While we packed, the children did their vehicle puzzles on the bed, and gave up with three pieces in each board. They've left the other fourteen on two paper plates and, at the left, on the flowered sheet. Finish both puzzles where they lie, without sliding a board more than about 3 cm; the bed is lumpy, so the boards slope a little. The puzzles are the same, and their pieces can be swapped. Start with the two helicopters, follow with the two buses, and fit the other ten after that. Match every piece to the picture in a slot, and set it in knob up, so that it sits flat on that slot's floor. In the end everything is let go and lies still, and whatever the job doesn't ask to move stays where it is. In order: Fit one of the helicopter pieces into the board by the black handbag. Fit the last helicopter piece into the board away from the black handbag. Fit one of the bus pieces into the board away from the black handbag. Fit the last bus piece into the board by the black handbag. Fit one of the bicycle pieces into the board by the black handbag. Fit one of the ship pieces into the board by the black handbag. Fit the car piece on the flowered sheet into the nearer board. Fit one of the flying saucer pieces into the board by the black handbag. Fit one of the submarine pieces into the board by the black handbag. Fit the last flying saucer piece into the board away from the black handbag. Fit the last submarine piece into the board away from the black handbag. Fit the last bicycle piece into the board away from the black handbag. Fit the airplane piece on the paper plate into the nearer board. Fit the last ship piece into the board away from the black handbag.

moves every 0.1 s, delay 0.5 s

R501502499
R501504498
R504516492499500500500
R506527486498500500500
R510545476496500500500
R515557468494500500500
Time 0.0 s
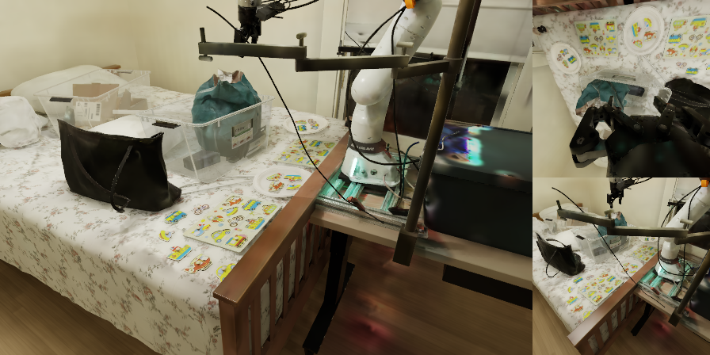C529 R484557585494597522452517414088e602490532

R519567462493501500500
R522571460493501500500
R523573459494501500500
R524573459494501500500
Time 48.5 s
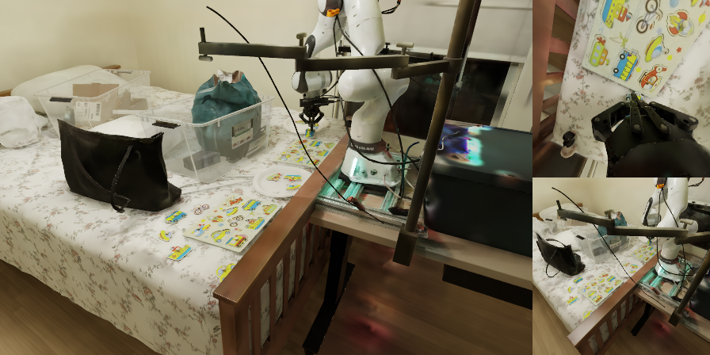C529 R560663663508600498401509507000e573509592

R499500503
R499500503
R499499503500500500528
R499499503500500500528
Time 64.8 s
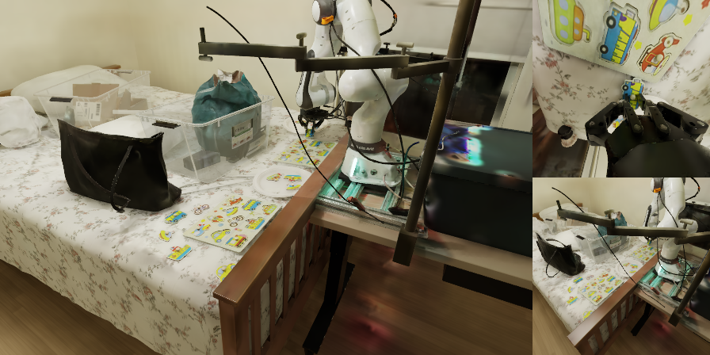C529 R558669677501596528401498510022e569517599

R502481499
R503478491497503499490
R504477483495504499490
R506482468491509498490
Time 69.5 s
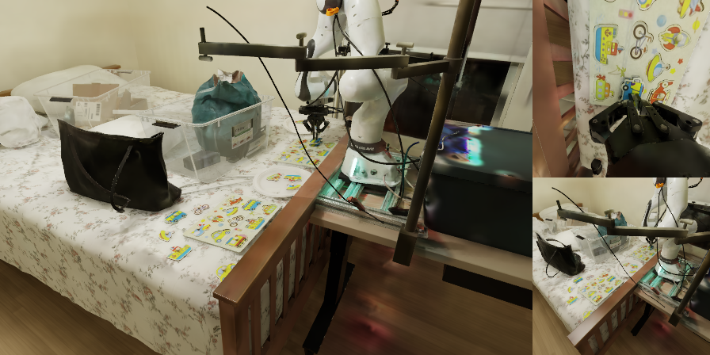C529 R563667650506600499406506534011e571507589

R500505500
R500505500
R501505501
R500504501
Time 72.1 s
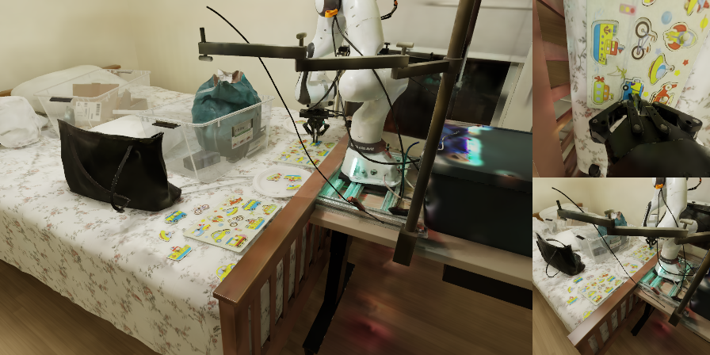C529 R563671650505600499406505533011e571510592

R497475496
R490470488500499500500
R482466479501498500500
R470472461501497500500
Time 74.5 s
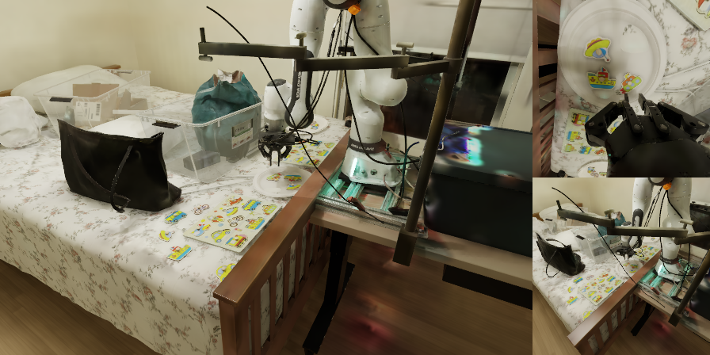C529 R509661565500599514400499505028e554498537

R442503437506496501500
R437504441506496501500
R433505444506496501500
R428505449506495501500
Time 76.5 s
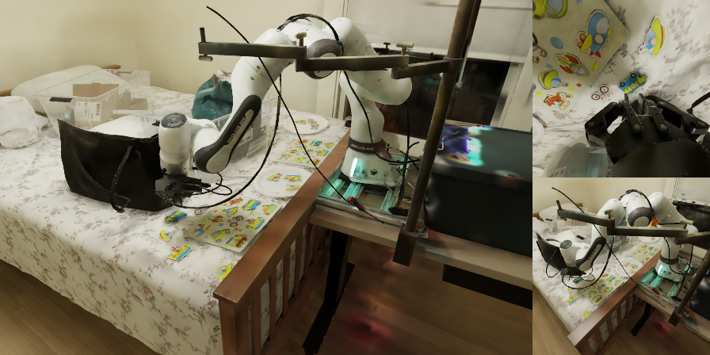C529 R424665499484595526404491475028e529535501

hold
hold
hold
hold
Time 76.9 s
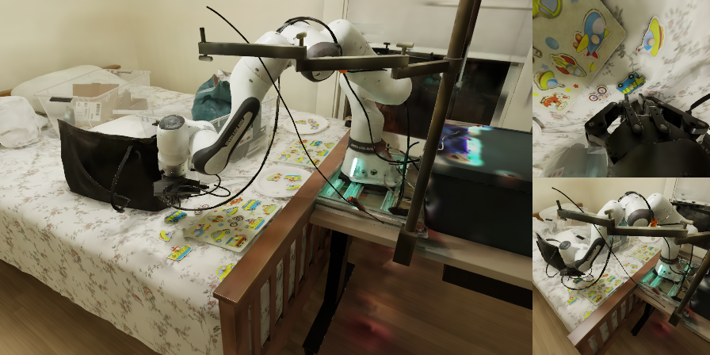C529 R422665499485595526404491475028e529537501

hold
hold
hold
hold
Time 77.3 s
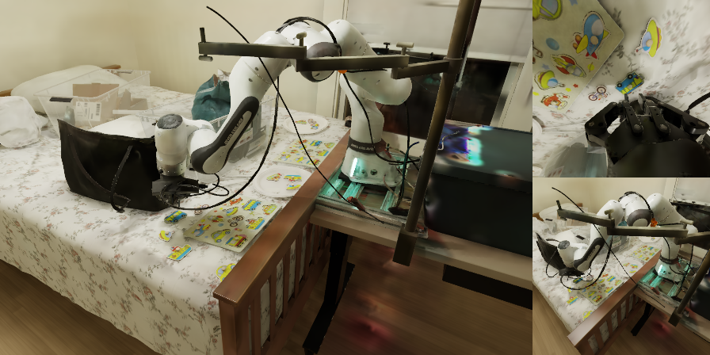C529 R422665498485595526404492475028e529537501

R501504500
R501508500
R500514500
R499518500
R498519500
R496519500
R495516500
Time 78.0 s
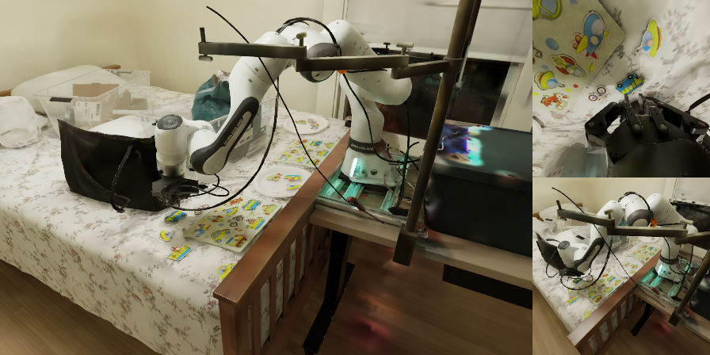C529 R422665498485595526404492475028e528538501

R494514499
R494510499
R494507498
R494504498
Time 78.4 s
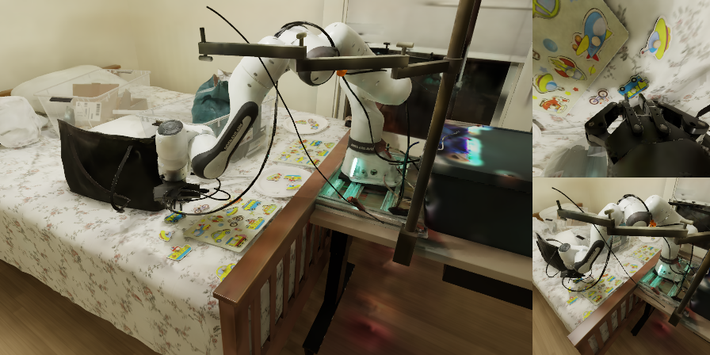C529 R423670499487596527403494475028e527540501

R495502498
R495501498
R495501499
R497501499
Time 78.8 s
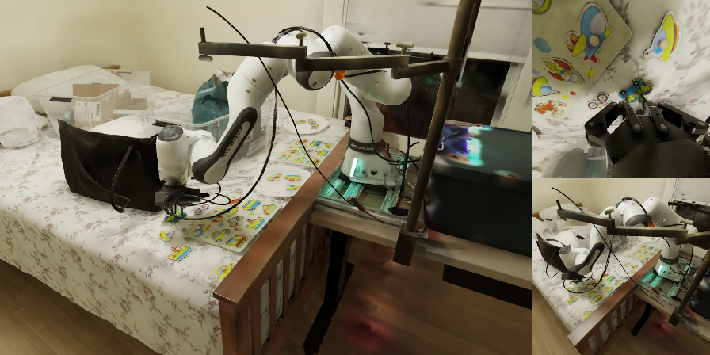C529 R423674499488596527403495475028e526543501

R498501500
hold
hold
hold
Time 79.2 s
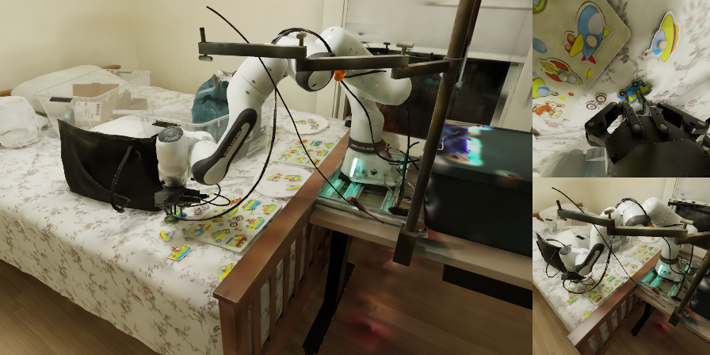C529 R423674499487595527404494474028e526543501

hold
hold
R501499501500500500472
R501499501500500500472
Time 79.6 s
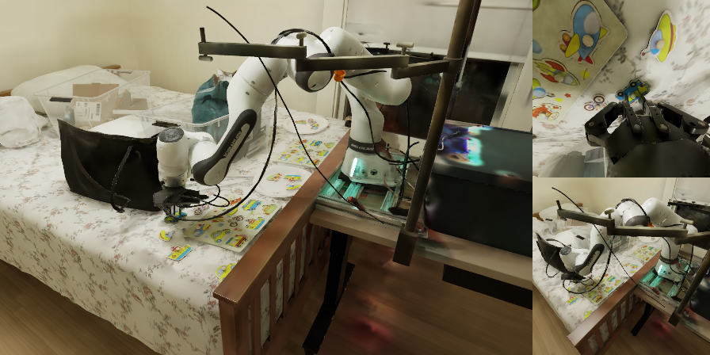C529 R422675498485595526404492475028e526544501

R501499501500500500474
R501499501500500500483
R501494501500500500490
R501489500500500500490
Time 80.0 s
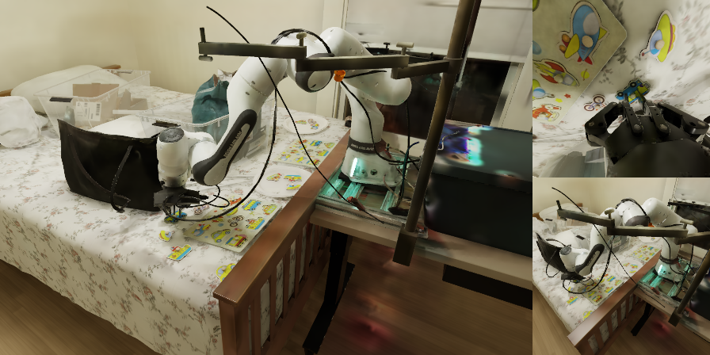C529 R422675498485595526404492475027e526544501

R502477500500500500490
R503465501
R511458503
R521456507501500497490
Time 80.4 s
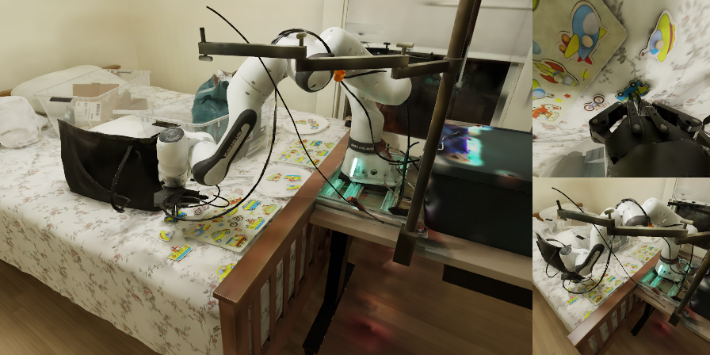C529 R422675498485595526404492475011e526544501

R541465513502499495490
R558475517502497494490
R579484521502496493490
R591488524501496494490
R601490526500495494490
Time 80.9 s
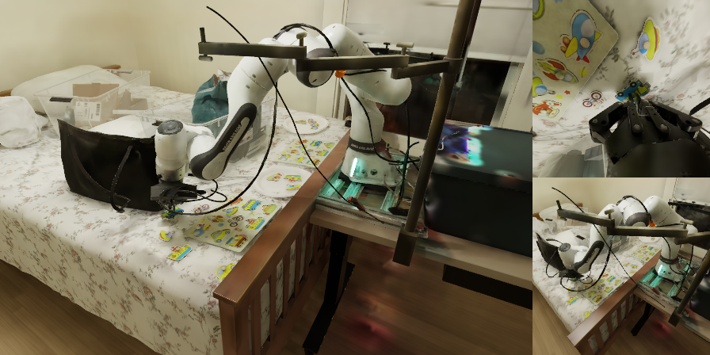C529 R420668497483596524404489476011e527540502

R606489527500495494490
R607488528499495494490
R606487527499496494490
R597491524498496495490
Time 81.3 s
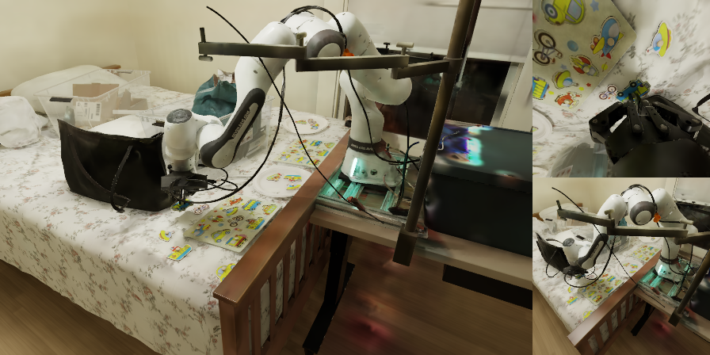C529 R432663500487596524403493476011e533529503

R588494522498497495490
R570500517499498497490
R553504514499498498490
R533507509
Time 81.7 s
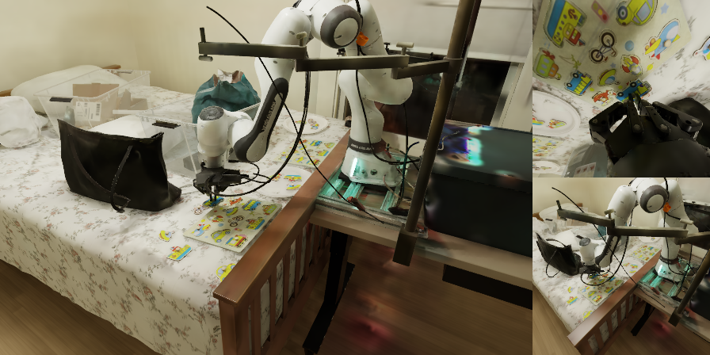C529 R458664507492597523404498473011e542516506

R520508506
R511506503
R506506502
R503505502
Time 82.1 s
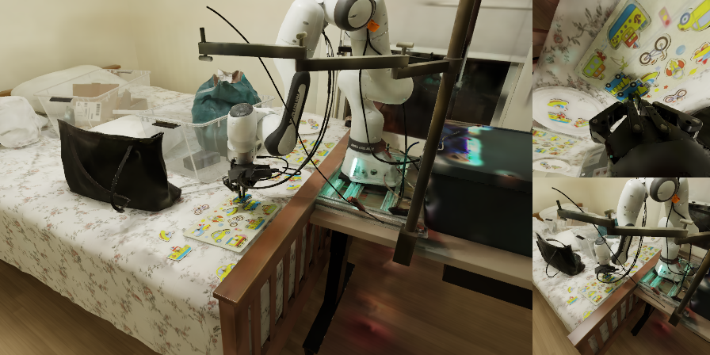C529 R481665513496598521404502470011e549508510

R502503503
R502502503
R502501503
R502501503
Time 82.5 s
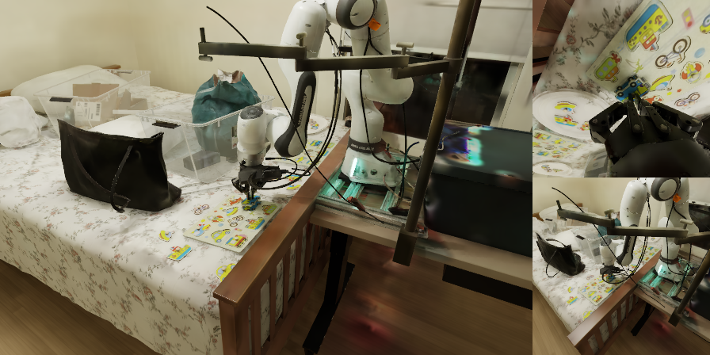C529 R487667514496598521405503470011e550508510

R502501503
R502501503
R501501503
R501500502
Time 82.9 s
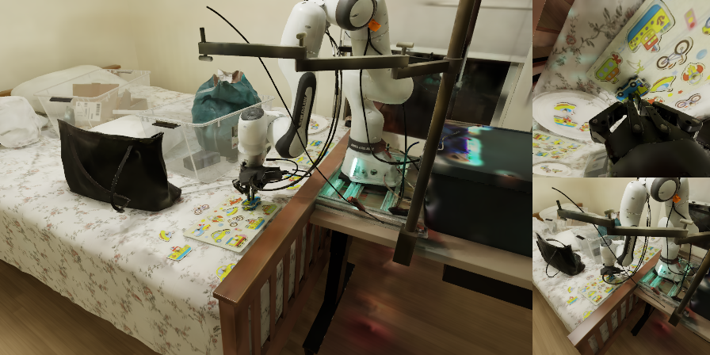C529 R487668514496598521405503469011e550508509

hold
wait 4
R499502501
R499505500
R499508500
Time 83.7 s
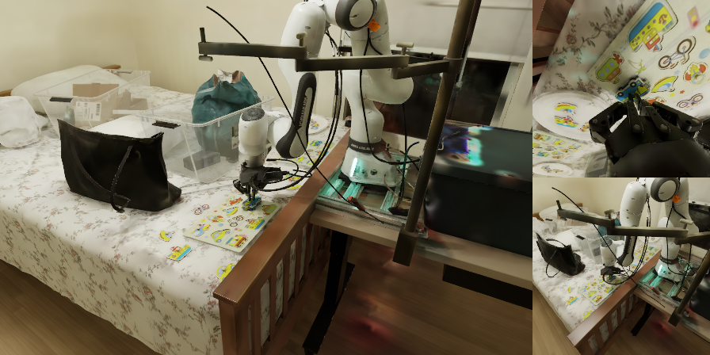C529 R488668514496598521405503469011e550508509

R500510499
R500510498
R500509497
R499506496
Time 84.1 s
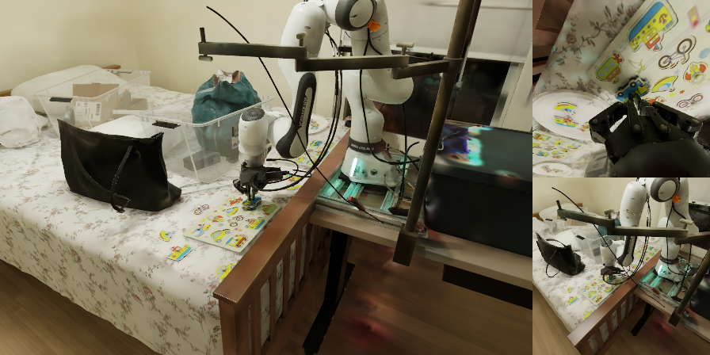C529 R488668515496598521405503469011e550508509

R498504496
R497503496
R497502496
R497503496
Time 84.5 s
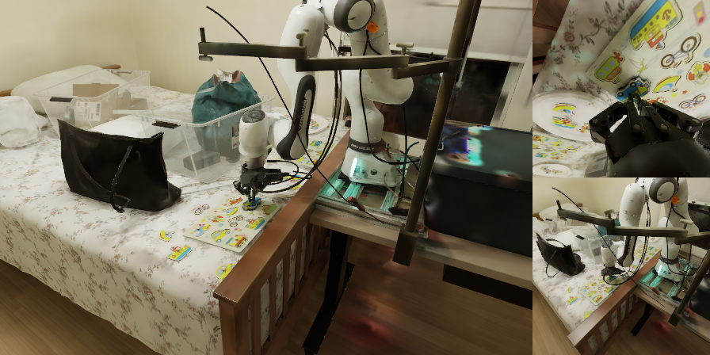C529 R488670515496598521405503469011e549509509

R497504496
R497504497
R498504499
R499503499
R499502499
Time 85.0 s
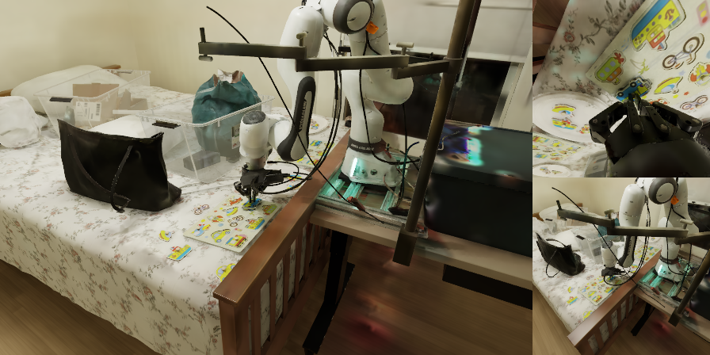C529 R488671515496598521405503469011e548510508

hold
hold
R499502499
R500502500
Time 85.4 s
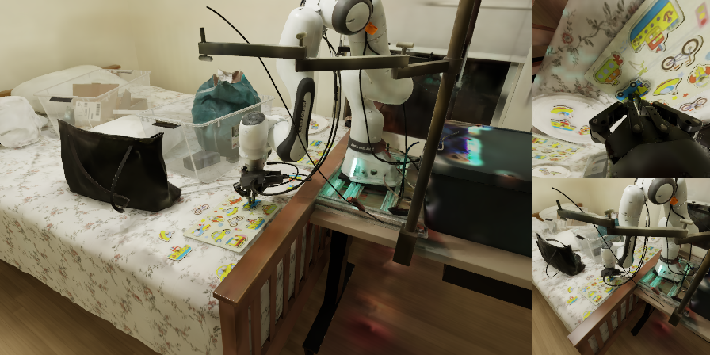C529 R488672514496598521405503469011e547511508

R500502500
hold
hold
hold
hold
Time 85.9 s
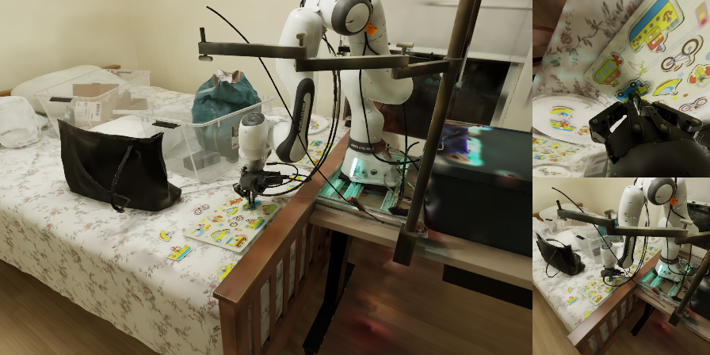C529 R488672514496598521405503469011e547511508

hold
R500499500499500500518
R500499500500500500518
R501495500500500500517
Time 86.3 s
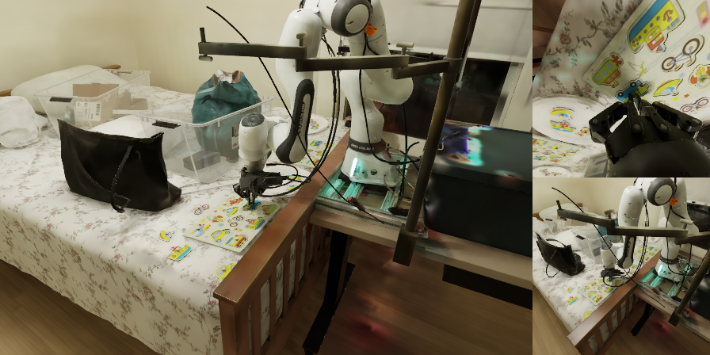C529 R488673514496598521405503470011e547511507

R501491500500499500509
R499481500
R497472500
R486465500499495500500
R478462499498492499500
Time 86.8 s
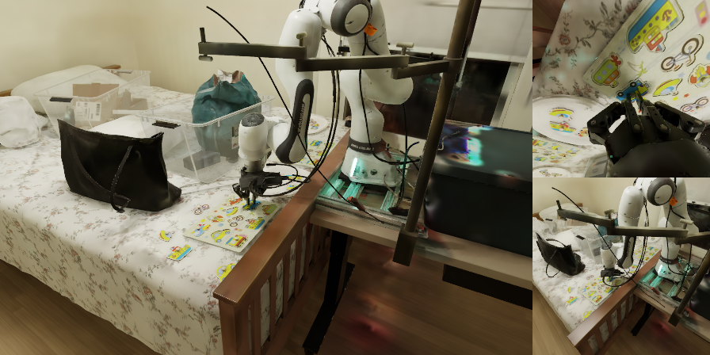C529 R487673514496598521405502470023e547511508

R460469498497487498500
R444477499497484497500
R429486499496480496500
R419494498496478495500
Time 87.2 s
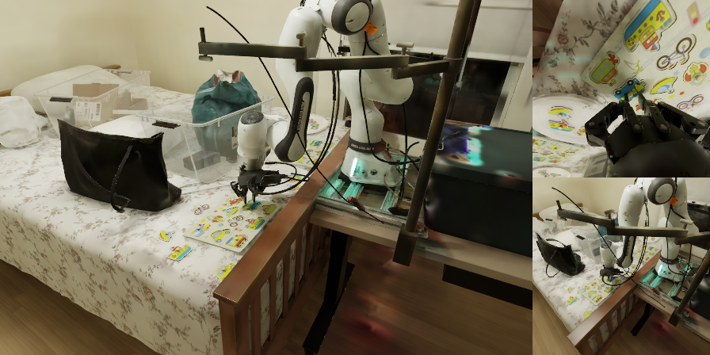C529 R485670514494598520405501470028e547510509

R420503497496479495500
R424511495496480495500
R441518493497484495500
R455521492498488495500
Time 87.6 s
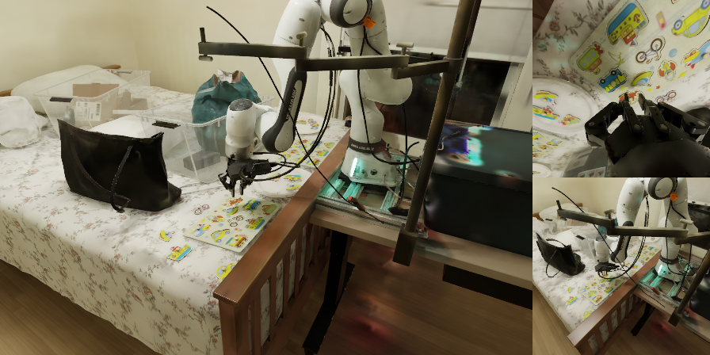C529 R473662512491598515409499458028e547508515

R474521493500492496500
R486519493500495496500
R495514495501497497500
R499510496501498497500
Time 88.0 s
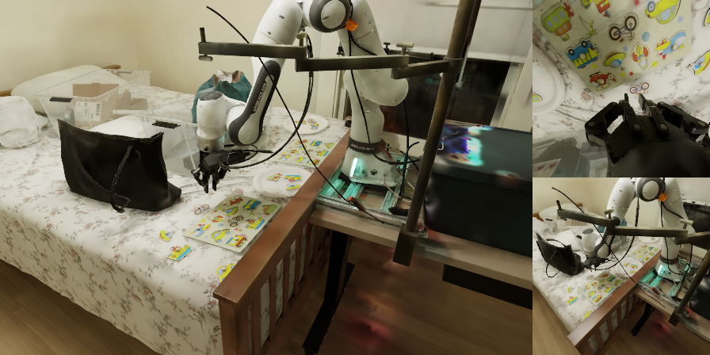C529 R449659513491599508420497440028e537513522

R501505498501499497500
R502502498
R502501499
R503500499
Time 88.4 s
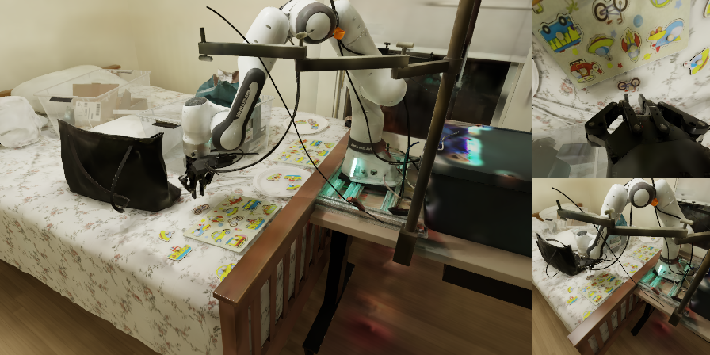C529 R440665512492600506425497434028e530520523

R503500499
R503501499501499497500
R502500499
hold
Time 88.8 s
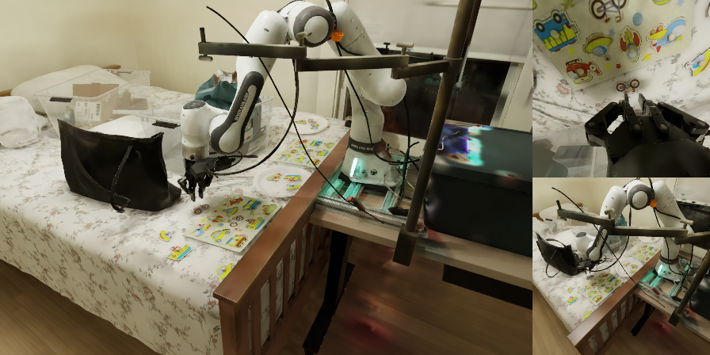C529 R439666511492600506425498434028e528522523

hold
hold
hold
hold
hold
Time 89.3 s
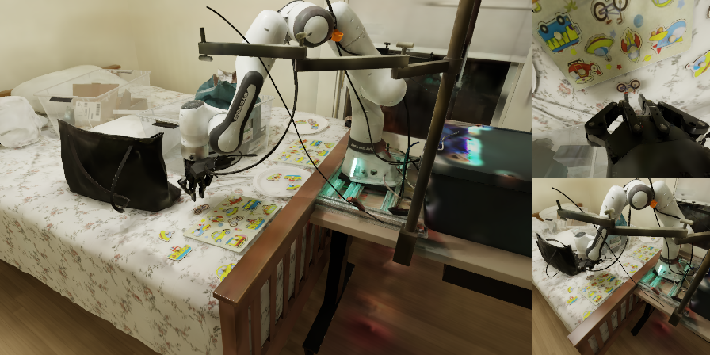C529 R440666511494600506425500433028e528522523

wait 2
R500504500
R500508500
R500513500
R500517500
R499518500
R497518499499500502500
R495516499
